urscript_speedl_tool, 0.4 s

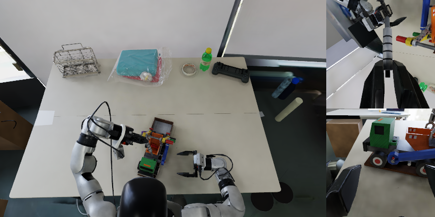R 77 914 223, -99 11 4, 4 -3 100, 78. L -64 735 265, 83 55 -6, -44 73 53, 12. Camera 995, 1 88 48, 100 -1 0

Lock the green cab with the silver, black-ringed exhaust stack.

speedl(in_tool([0.000, 0.000, 0.000, 0.00, 0.00, 0.00]), a=5) # right
rq_move(12) # right
speedl(in_tool([0.045, 0.012, 0.058, -0.48, 0.00, 0.72]), a=5) # left
rq_move(255) # left
